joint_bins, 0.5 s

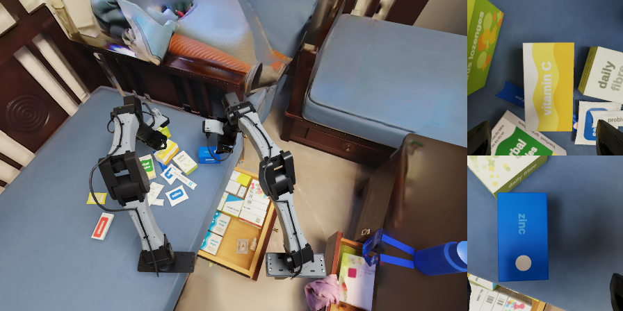R joints 25 138 134 -69 -27 -65, 449 62 133, 4 52 -85, 100 5 8, 98. L joints 15 121 109 -67 11 45, 444 313 130, 21 -14 -97, -52 -86 2, 75. Camera -109 -32 979, 50 3 -86, 2 -100 -2

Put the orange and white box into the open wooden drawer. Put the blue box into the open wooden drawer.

140 133 127 129 144 137 196 125 131 110 147 125 126 194
